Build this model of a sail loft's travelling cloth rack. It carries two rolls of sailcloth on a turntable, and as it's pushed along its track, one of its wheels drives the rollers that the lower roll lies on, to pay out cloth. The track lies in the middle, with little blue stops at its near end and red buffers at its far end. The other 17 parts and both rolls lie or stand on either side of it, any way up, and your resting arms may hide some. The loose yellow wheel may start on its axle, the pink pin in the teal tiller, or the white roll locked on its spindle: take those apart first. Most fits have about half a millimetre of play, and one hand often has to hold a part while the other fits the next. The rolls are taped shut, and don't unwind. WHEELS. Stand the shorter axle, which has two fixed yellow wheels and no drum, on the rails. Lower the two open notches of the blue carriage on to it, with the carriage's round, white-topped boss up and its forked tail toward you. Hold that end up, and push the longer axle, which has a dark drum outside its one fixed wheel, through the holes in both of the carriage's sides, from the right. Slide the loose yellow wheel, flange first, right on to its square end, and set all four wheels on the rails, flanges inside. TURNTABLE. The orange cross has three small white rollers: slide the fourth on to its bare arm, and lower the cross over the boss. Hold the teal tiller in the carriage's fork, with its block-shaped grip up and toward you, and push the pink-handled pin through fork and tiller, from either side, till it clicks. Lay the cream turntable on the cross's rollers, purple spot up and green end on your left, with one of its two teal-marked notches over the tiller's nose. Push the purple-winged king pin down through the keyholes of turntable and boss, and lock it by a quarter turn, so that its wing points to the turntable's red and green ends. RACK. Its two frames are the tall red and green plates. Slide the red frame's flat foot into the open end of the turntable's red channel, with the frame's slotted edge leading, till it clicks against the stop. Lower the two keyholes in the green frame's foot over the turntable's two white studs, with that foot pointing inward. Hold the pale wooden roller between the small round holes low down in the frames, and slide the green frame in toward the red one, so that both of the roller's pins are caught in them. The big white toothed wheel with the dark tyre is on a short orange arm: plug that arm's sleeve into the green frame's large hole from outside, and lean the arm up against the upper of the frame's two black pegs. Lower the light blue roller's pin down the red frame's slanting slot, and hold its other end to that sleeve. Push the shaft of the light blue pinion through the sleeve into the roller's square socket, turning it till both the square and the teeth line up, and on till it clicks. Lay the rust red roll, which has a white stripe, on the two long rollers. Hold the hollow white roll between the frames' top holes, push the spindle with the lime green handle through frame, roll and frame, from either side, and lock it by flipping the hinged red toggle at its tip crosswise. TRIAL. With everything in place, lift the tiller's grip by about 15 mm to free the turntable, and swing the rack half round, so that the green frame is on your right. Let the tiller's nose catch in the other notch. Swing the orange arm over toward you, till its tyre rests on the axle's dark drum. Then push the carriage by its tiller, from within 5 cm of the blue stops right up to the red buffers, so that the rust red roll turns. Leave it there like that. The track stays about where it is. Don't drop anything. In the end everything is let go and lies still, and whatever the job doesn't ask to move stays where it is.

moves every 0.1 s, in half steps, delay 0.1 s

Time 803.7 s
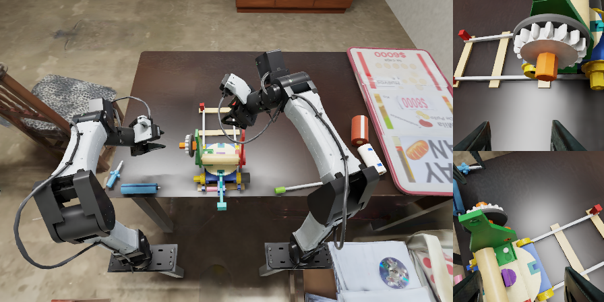C559 R494636363431570517529506596059 L448660358571562535526523406044

R356504479497486492500 L410454476445410512500
R358506471497488492500 L408454472446408509500
R361516461497488492500 L408454466452404507500
R363522457498490494500 L407450462456402507500
